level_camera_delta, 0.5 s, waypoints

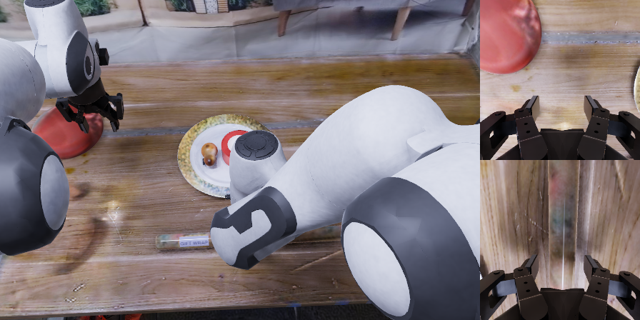R 26 870 410, 0 100 0, 6 0 -100, 56. L -317 758 625, 0 100 0, 100 0 6, 56. Camera 899, 0 82 57, 100 0 0

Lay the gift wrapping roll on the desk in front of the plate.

R520390480500500500529 L500501500500500501500
